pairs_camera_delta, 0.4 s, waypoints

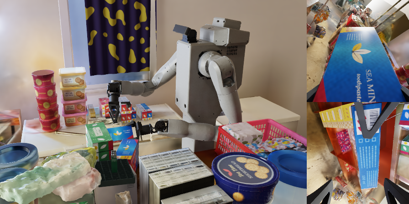R -235 100 1821, 7 92 -39, 9 -40 -91, 70. L -164 187 1773, -98 19 -6, -19 -90 38, 78. Camera 820, 0 -94 -34

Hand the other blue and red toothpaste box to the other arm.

R: position x=+41 y=+7 z=+99 rotation rx=-8.2 ry=+24.2 rz=+7.2 grip=+1 | L: position x=+44 y=-85 z=-108 rotation rx=-14.0 ry=-16.1 rz=-9.7 grip=-41
